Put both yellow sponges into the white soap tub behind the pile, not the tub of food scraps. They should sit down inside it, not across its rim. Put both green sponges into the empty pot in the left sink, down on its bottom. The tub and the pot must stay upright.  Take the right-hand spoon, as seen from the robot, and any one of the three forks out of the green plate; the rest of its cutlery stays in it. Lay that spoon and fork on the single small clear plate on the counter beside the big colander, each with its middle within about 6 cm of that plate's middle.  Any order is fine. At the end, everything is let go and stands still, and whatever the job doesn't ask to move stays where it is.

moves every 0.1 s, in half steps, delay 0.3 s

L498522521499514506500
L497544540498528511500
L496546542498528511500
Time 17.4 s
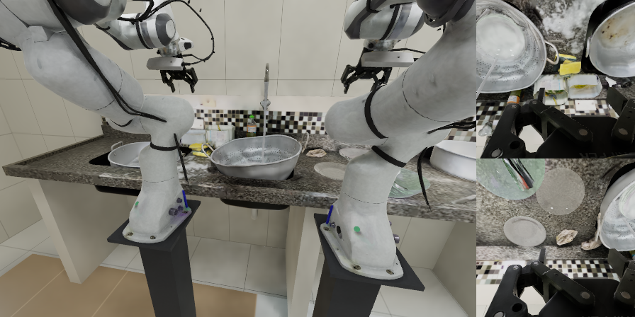C521 R615515456508589545402499519089e574468313 L439515489508589545402499519088e425468341

L498558556497534512500
L499562563496538515500
L498550556497532512500
L496554560496536515500
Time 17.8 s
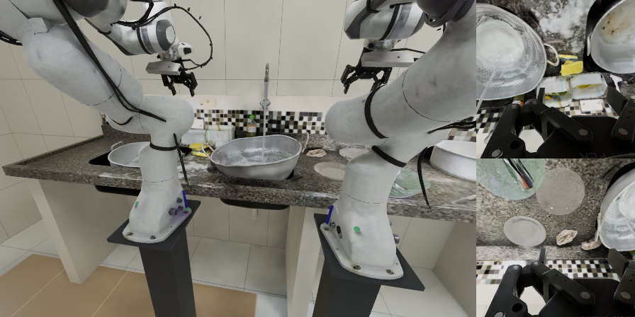C521 R615515456508589545402499519089e574468313 L438520492509589544404496529088e424465344

L495556565496540518500
L495540558498532514500
L494544564497534517500
L492548570498538518500
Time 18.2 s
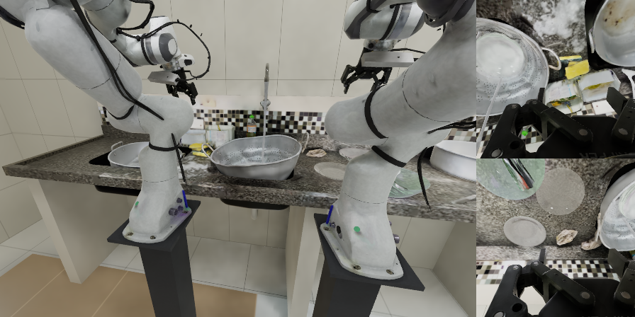C521 R615515456508589545402499519089e574468313 L438530499511591540411491545088e420457355

L493538562497532517500
L492546567497536517500
L491552573496540518500
L491542563499532516500
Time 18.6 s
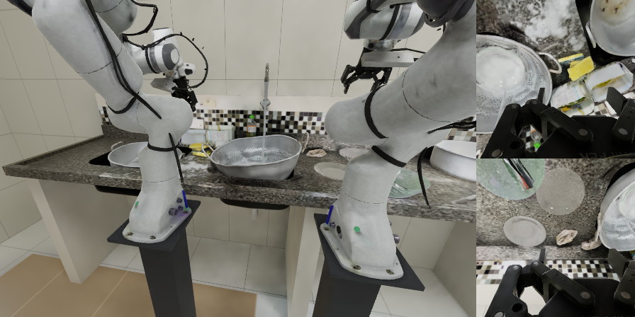C521 R615515456508589545402499519089e574468313 L438538506512592537421486560088e418451367

L490548569497534517500
L491552573498538518500
L493542562499532516500
L493548569497534517500
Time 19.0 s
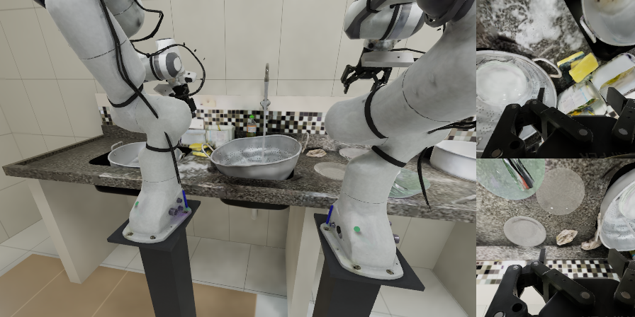C521 R615515456508589545402499519089e574468313 L437546513513593533434483573088e418446381

L496554572497538517500
L497542564498532511500
L496550570498534514500
L494556574497536517500
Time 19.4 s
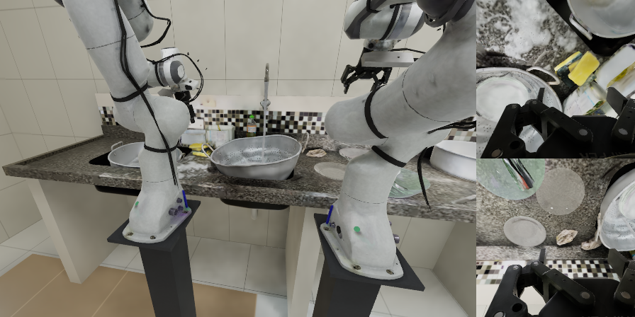C521 R615515456508589545402499519089e574468313 L436553520511595530450479584088e420443394

L495544565498530514500
L493550572499532516500
L493556576500538517500
L492546565501532514500
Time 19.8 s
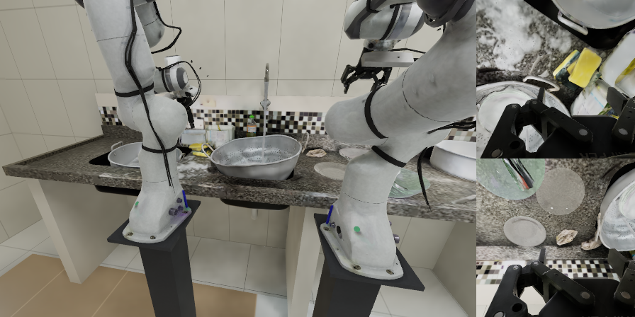C521 R615515456508589545402499519089e574468313 L435561527510596527467478592088e426443408

L489550567500532517500
L491548566499530516500
L492546565499530516500
L496534552498522511500
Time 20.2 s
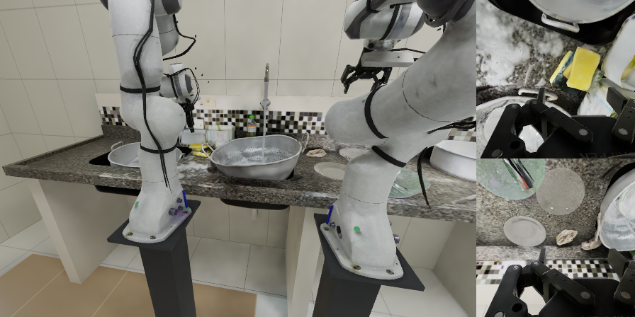C521 R615515456508589545402499519089e574468313 L435569534509597524484478596088e436444420

L496530545499518508500
L497524540499516506500
L496520535498516504500
L496518532500514503500
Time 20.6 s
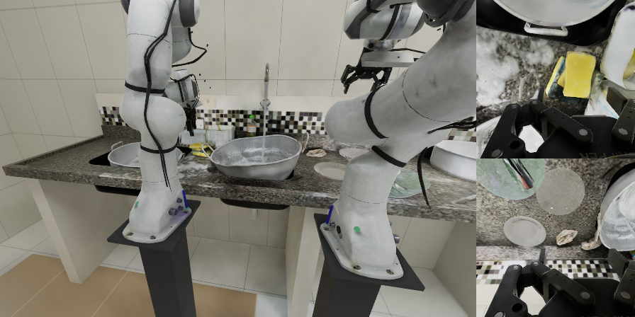C521 R615515456508589545402499519089e574468313 L434576541505597522499478597088e445448430

L498516528498514501500
L500514527498512501500
L500514524498512501500
L502514526498510501500
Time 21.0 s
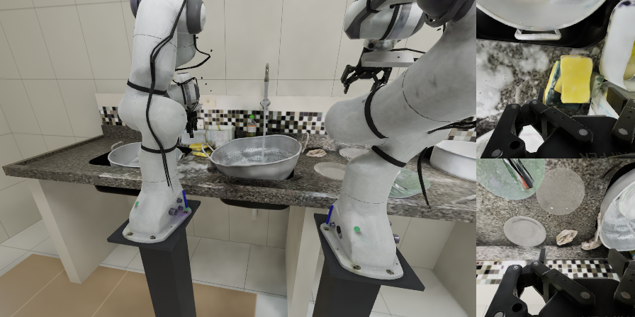C521 R615515456508589545402499519089e574468313 L433579545503598522507478597088e448451435

L502512523498508501500
L502508520499506498500
L502504516
L502500513
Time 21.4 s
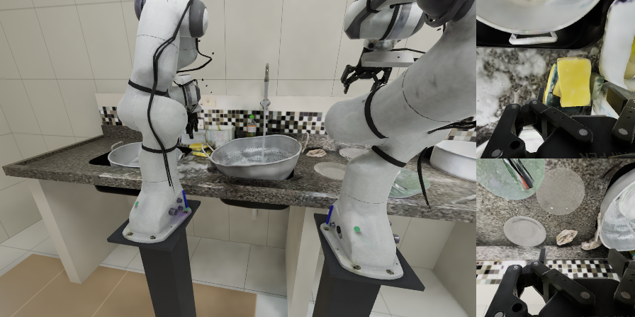C521 R615515456508589545402499519089e574468313 L433581547502598521513479597088e449453438

L501498512
L503498510
L501498509
L502500506
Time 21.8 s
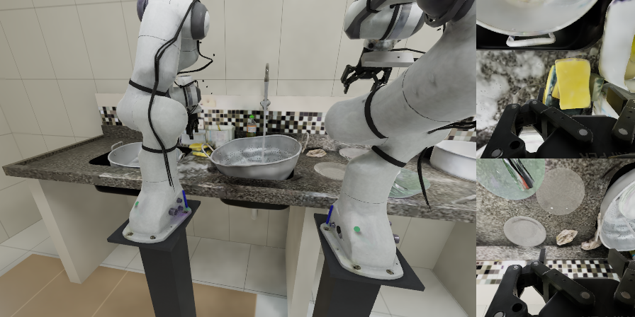C521 R615515456508589545402499519089e574468313 L433582548502598521514479597088e450453440

L501502504
hold
hold
hold
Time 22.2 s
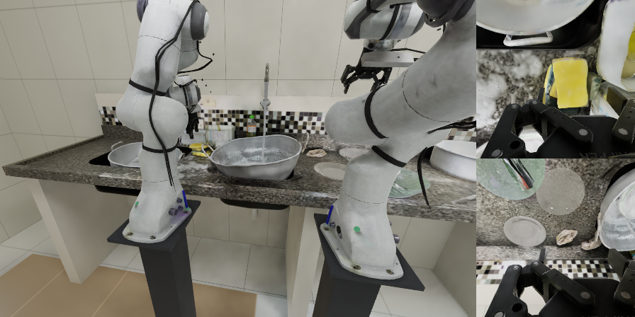C521 R615515456508589545402499519089e574468313 L433582549503598520515479597088e450454440

hold
hold
hold
L502526506
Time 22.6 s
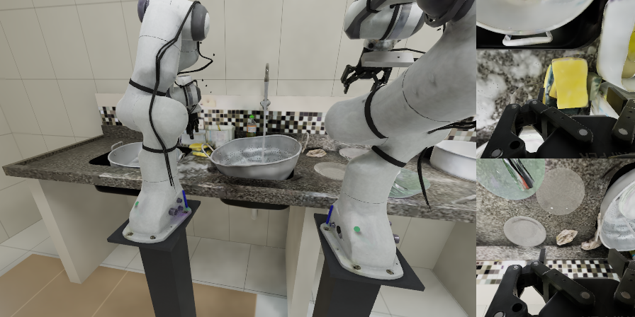C521 R615515456508589545402499519089e574468313 L433582549503598520515479597088e450454441

L502550513
L501550514
L496560518
L495558521
L496544518
L497536517
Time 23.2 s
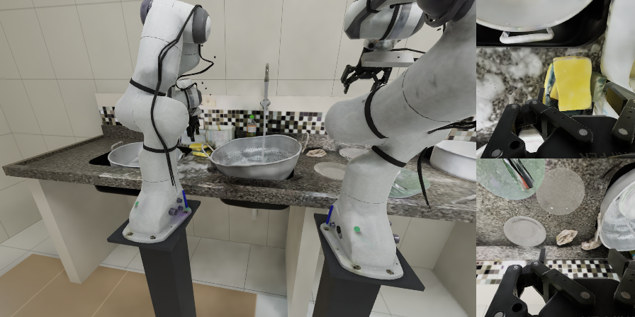C521 R615515456508589545402499519089e574468313 L434587549505598519515480597088e451456444

L496530515
L497518512
L497518512
L495516511
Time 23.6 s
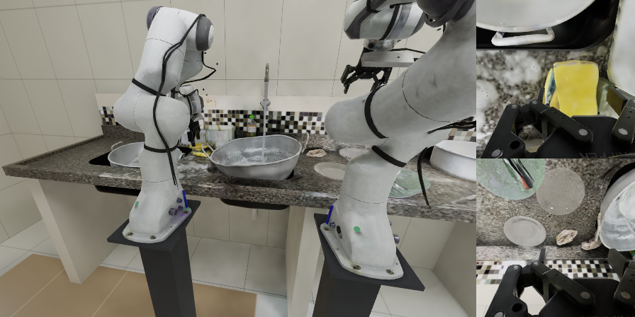C521 R615515456508589545402499519089e574468313 L434595551504598519515481597088e452460449

L495518511
L495518511
L495520511
L498520511
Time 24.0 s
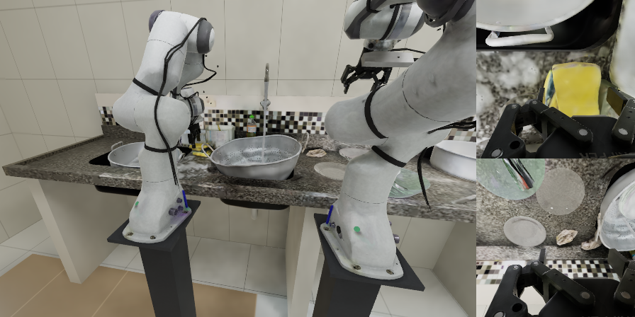C521 R615515456508589545402499519089e574468313 L435598552505598519515481597088e452462451

L497516510
L497510510
L496504508
L496500508
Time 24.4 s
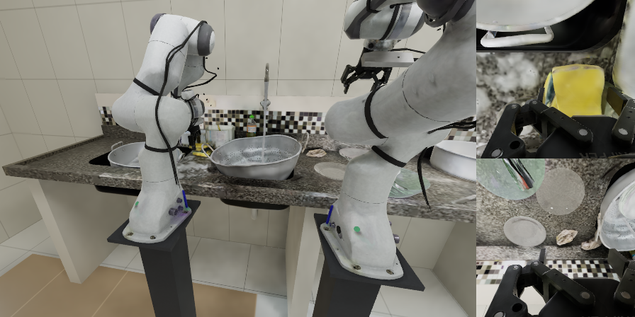C521 R615515456508589545402499519089e574468313 L435601552505598519515481597088e452464453

L496498505
L496498505
L497498502
hold
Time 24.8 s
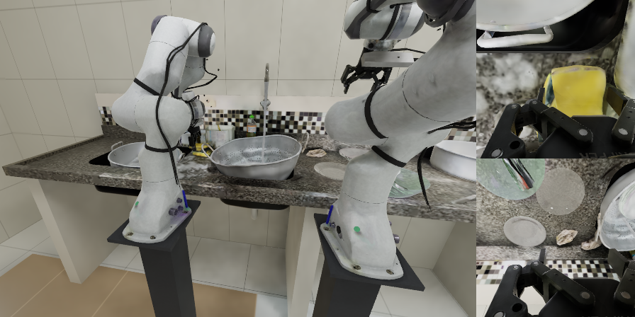C521 R615515456508589545402499519089e574468313 L435602553504598519515481597088e453465454

hold
hold
hold
hold
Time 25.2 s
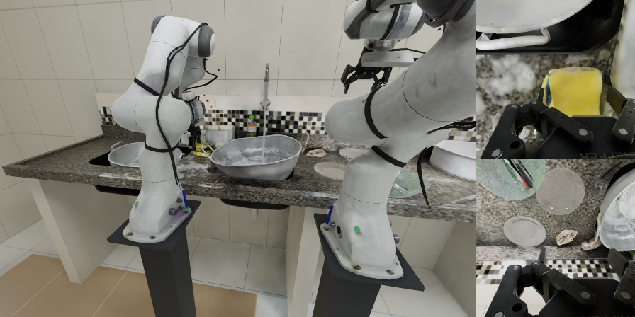C521 R615515456508589545402499519089e574468313 L434602554504598520515479597088e453465454

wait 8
L502498499500500500460
L502498499500500500460
L502498499500500500460
L502498499500500500460
L502498499500500500460
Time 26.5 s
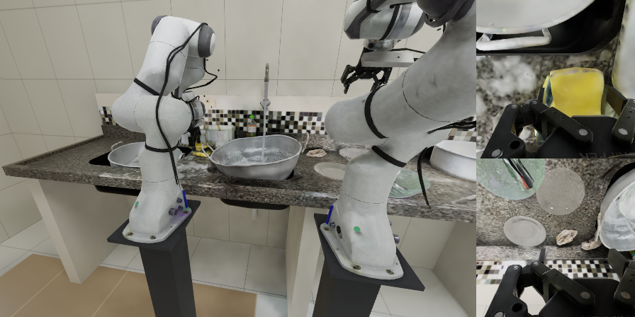C521 R615515456508589545402499519089e574468313 L434602553503598520515479597080e453465454

L502498499500500500460
L502498499500500500460
hold
hold
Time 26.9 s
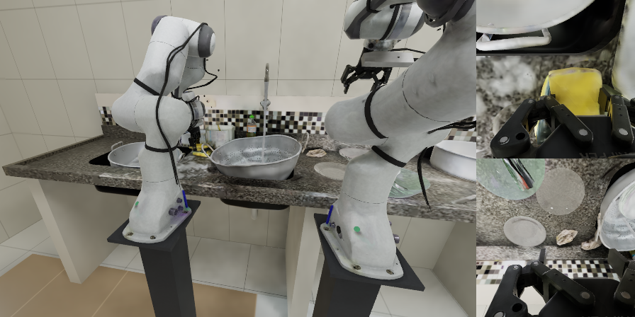C521 R615515456508589545402499519089e574468313 L434602553503598520515479597061e453465454

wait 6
L500476500
L500454500
L499434498
L496424495
L497408490
L496398488
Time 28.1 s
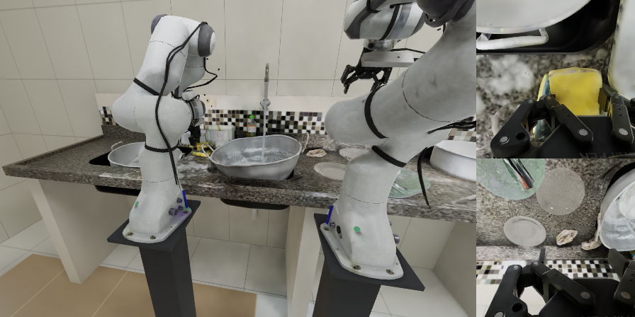C521 R615515456508589545402499519089e574468313 L434599554503598522515478596061e453464453

L496422488
L496452488
L496482488
L493500490495498504490
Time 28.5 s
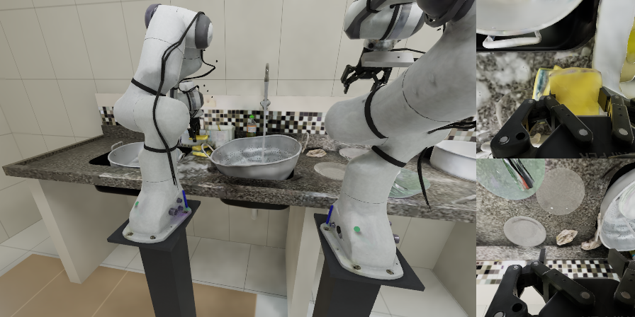C521 R615515456508589545402499519089e574468313 L434587555503597522516478596061e451459447

L493504493495498504490
L494500499
L494498502
L495498504
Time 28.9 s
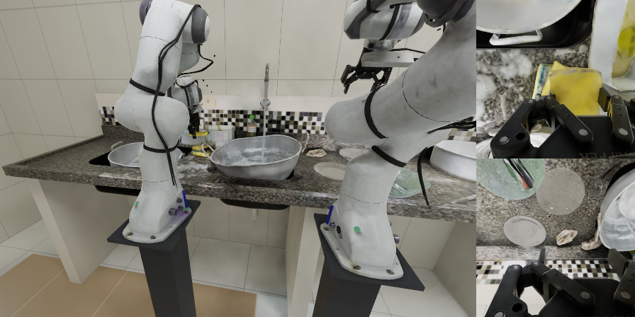C521 R615515456508589545402499519089e574468313 L435583553504598522515478596060e450456443

L499498506
L499498506
L502498506
L502498506
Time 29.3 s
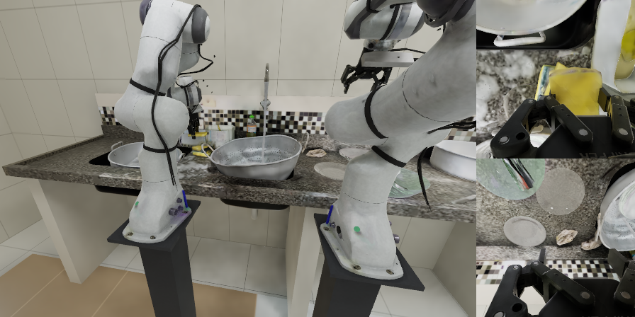C521 R615515456508589545402499519089e574468313 L434583553503598520515479597060e450456443

L502498506
L501498504
hold
hold
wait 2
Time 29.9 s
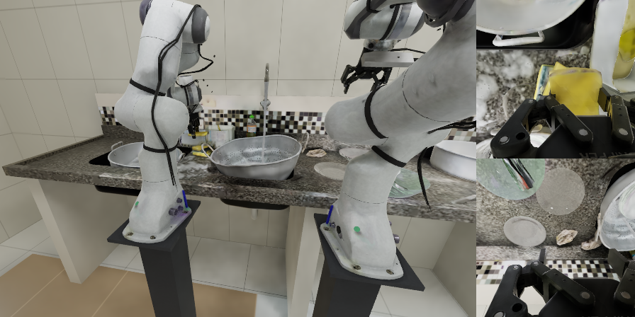C521 R615515456508589545402499519089e574468313 L434582553503598521515479597060e450456443

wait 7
L474498519499500506490
L450496536497500510490
L430492553495500514490
L440494551497500512490
L449496566495500514490
L460498578496500515490
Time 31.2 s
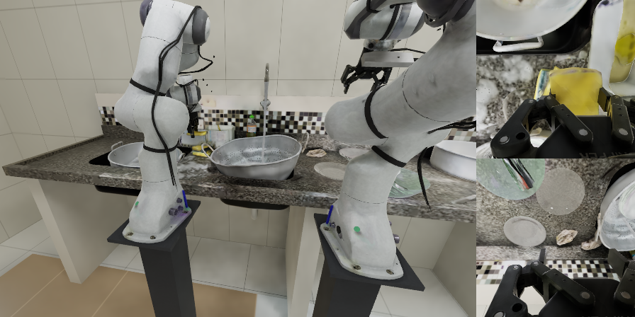C521 R615515456508589545402499519089e574468313 L431581555501598520516480597060e450457445

L465496592495500516490
L473500579497500512490
L478502585497500512490
L481500590498500514490
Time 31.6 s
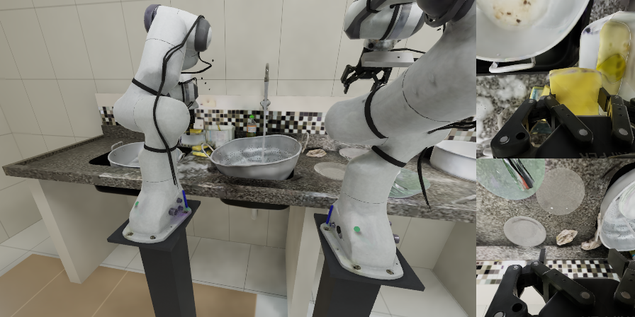C521 R615515456508589545402499519089e574468313 L423579563494598517517484597060e450461450

L484496601496500515490
L491498586497500512490
L492524577497502510490
L492544565499502508490
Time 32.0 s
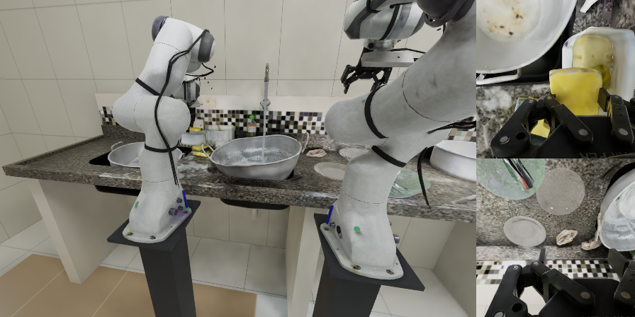C521 R615515456508589545402499519089e574468313 L420578574488598515518487598060e452468457

L492548550499502506490
L494552536
L498548524
L500540517
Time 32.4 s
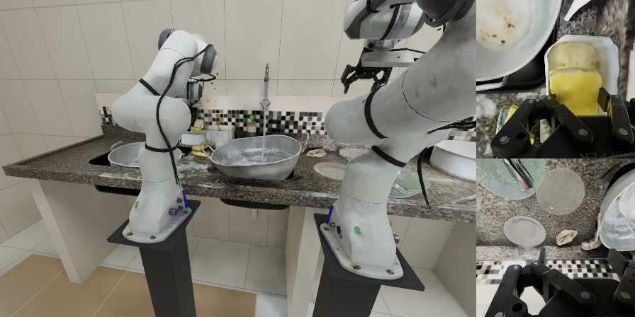C521 R615515456508589545402499519089e574468313 L419580584482597514519490598060e453476464

L501532514
L503520515
L503516515
L503516515
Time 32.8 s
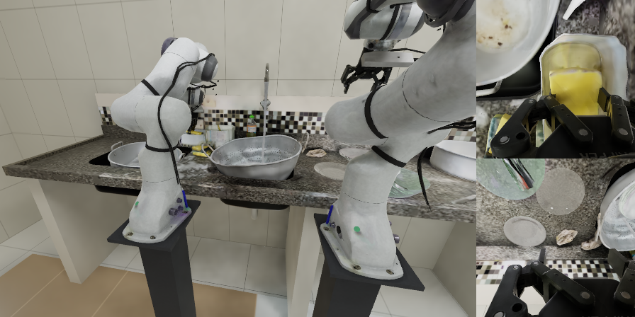C521 R615515456508589545402499519089e574468313 L418588586480597512519492598060e453482468

L503520515
L501522514
L501524514
L501520514
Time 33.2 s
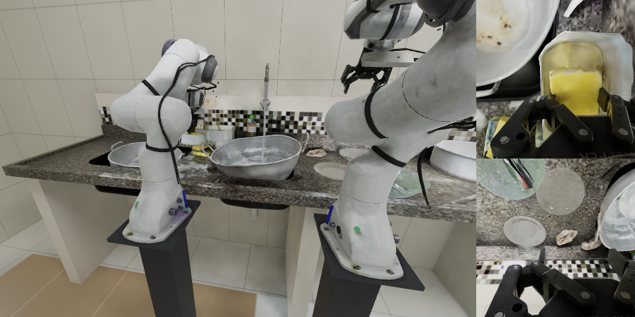C521 R615515456508589545402499519089e574468313 L418590586480597512519492598060e453484469

L503514515
L503508515
L503504515
L503504515
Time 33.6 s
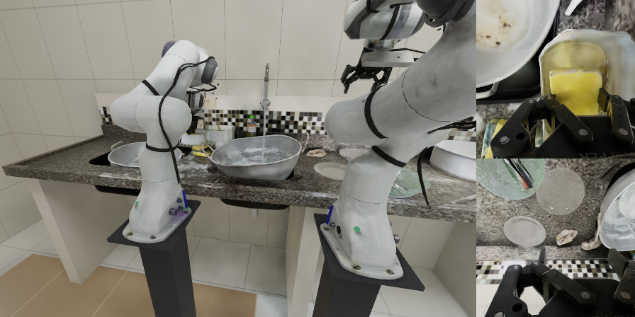C521 R615515456508589545402499519089e574468313 L418593586480597512519492598060e453485470

L503504515
L504504512
L503504508
L502502503
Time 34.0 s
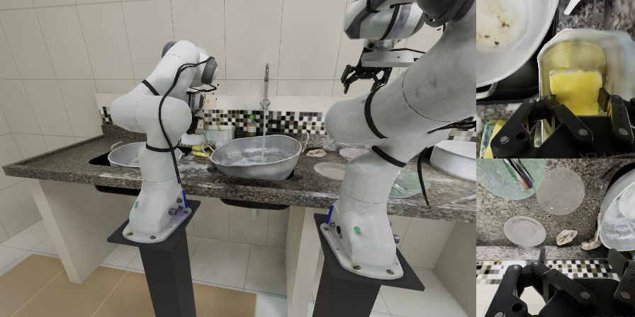C521 R615515456508589545402499519089e574468313 L418593587480597512519491598060e453485470

hold
hold
hold
hold
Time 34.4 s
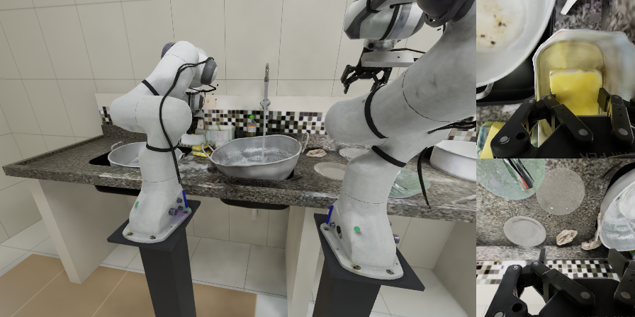C521 R615515456508589545402499519089e574468313 L418594588481597514519490598060e452486470

hold
hold
L500500500500500500516
L500500500500500500516
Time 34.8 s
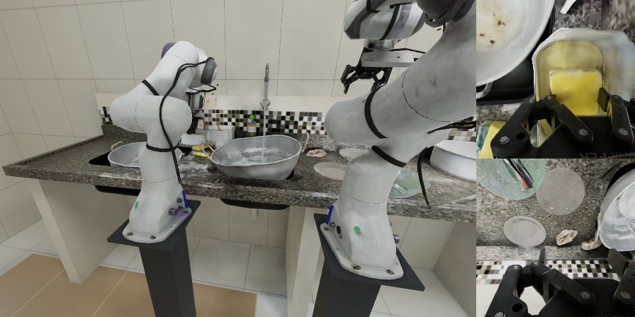C521 R615515456508589545402499519089e574468313 L419594588481597514519490598060e452486470

L500500500498500501516
L500500500498500501511
hold
hold
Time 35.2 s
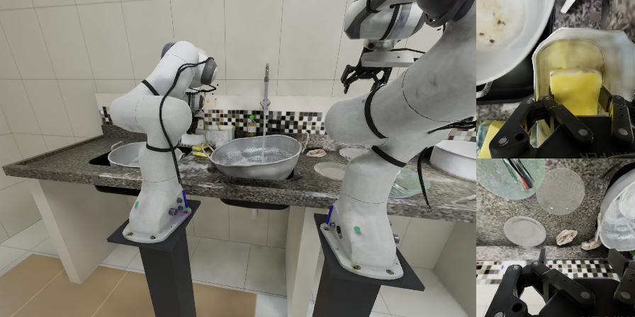C521 R615515456508589545402499519089e574468313 L419594588482597514519489598070e452486470

hold
hold
hold
hold
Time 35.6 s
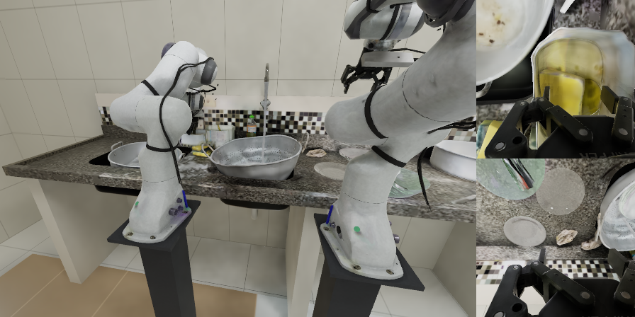C521 R615515456508589545402499519089e574468313 L419594588482597514519489598075e452486470

hold
hold
hold
hold
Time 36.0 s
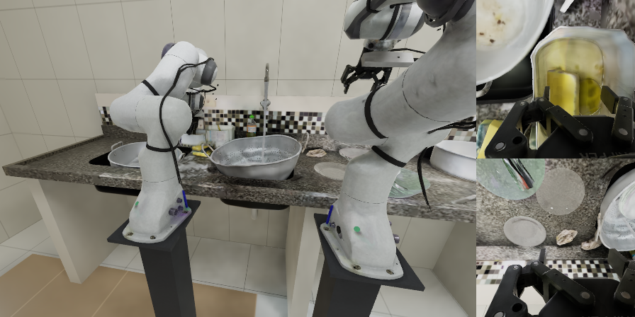C521 R615515456508589545402499519089e574468313 L419594588482597513519490598075e452486470

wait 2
L500452497
L500404497
L508392480501490494500
L515396462502480489500
L518430440500466483500
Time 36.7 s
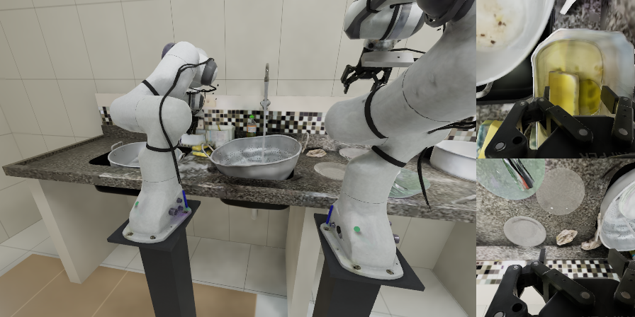C521 R615515456508589545402499519089e574468313 L418592588481597513519490598075e452485470

L522466425500456480500
L524494414501452477514
L529508410501450474514
L533510409503450473513
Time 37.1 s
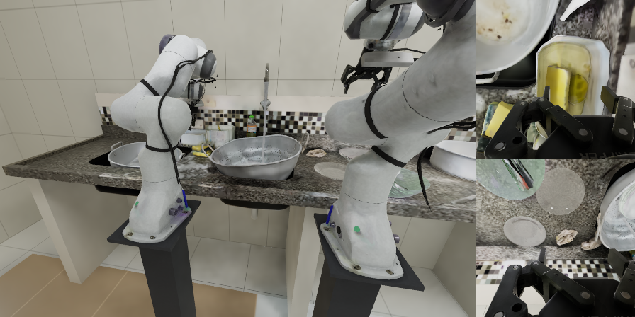C521 R615515456508589545402499519089e574468313 L420579587484598513508488599075e452479466

L533506412504448472500
L534502411504448472500
L534500411504448472500
L534498411506448474500
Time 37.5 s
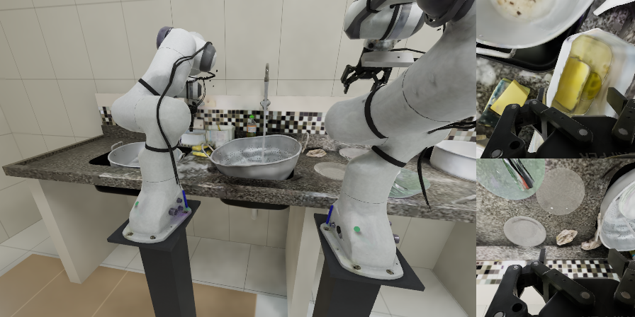C521 R615515456508589545402499519089e574468313 L422580578491599509482489598089e452473462

L537498411506448474500
L537498411506448474500
L538498409506448474500
L530496429505464479500
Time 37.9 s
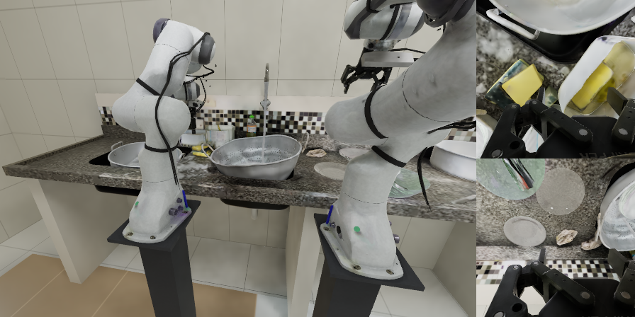C521 R615515456508589545402499519089e574468313 L425582569500600509456492589089e452468457

L527494431506466481500
L527494438504468482500
L528494440504468482500
L525492450505476486500
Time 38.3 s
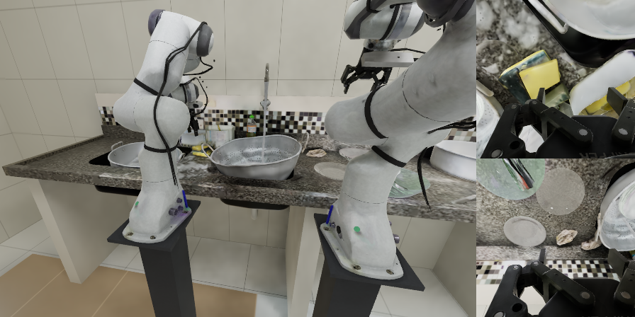C521 R615515456508589545402499519089e574468313 L429584560508599511436496577089e451462452

L523490454506480488500
L524490458505482489500
L524490458505482489500
L524492458505482489500
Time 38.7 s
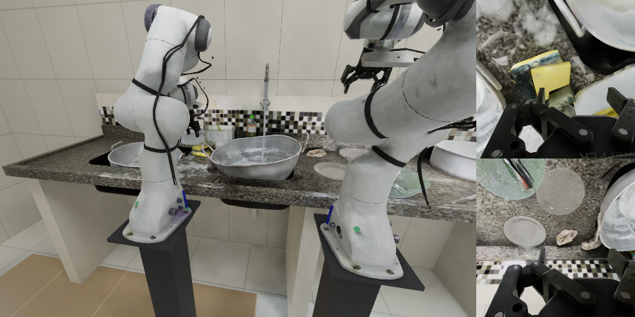C521 R615515456508589545402499519089e574468313 L430584555512598513426500568089e450460449

L522492459505482489500
L522492459505482489500
L522490462505486489500
L519488469504490492500
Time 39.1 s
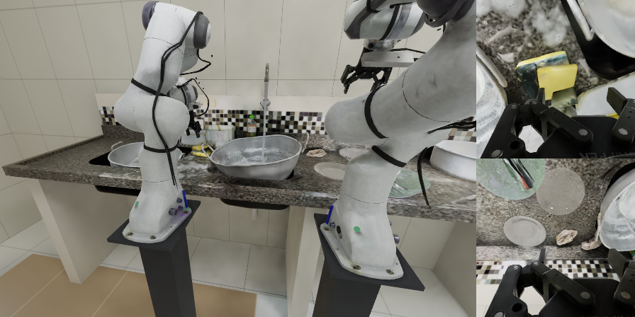C521 R615515456508589545402499519089e574468313 L431585552514598514421502561089e450458447

L518486474505494494500
L519486479504496495500
L519486479504496495500
L518488480504496495500
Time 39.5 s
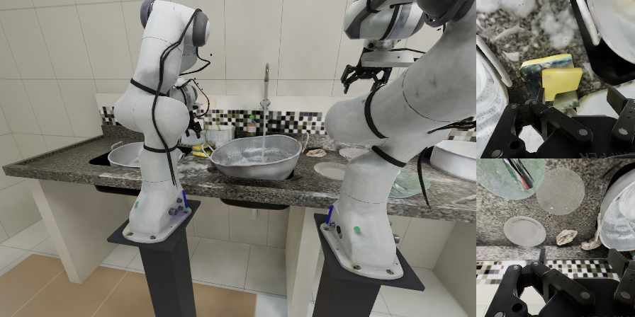C521 R615515456508589545402499519089e574468313 L432585550516598515418504557089e449457445

L516490481504498495500
L511492485
L505494489
L499498496
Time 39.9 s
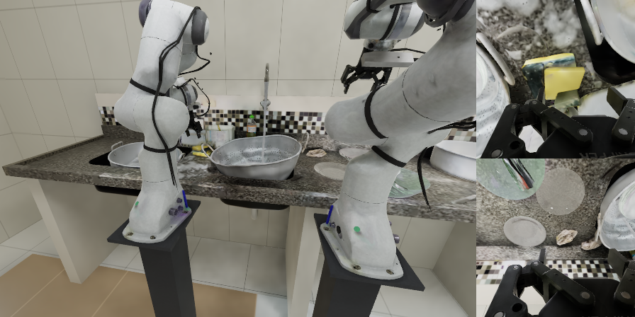C521 R615515456508589545402499519089e574468313 L433585549516597516417505556089e449456444

hold
L496504505
L495504506
L495504506
